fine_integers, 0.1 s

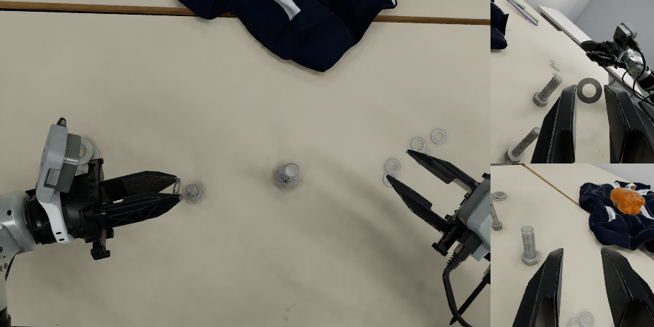R 304 -155 115, 65 74 -18, 76 -64 9, 26. L 289 86 133, 19 -98 0, -74 -15 65, 18. Camera 241 10 683, 13 0 -99, -3 -100 0
30369,-15530,11463,-18689,-9537,-16289,2579,28916,8648,13322,15418,-5288,8207,1826

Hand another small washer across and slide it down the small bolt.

31138,-18671,8956,-21303,-8551,-15129,2534,28330,10325,11343,16259,-6691,9812,0
